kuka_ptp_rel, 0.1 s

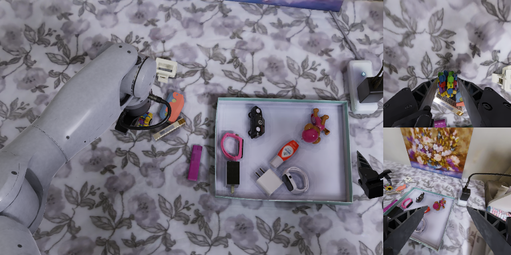R joints 13 26 -45 -132 65 15 -7, 360 -299 205, 80 22 -56, 28 -96 2, 78. L joints 32 -60 -14 -65 -160 -13 76, 473 163 30, -1 0 -100, 93 -36 -1, 38. Camera 97 40 1091, 32 1 -95, 3 -100 0

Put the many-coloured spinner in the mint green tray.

L: PTP_REL {A1 -1.17, A2 0.63, A3 -0.35, A4 -2.20, A5 -0.22, A6 -1.40, A7 1.90}
L: GRIP(0.0)
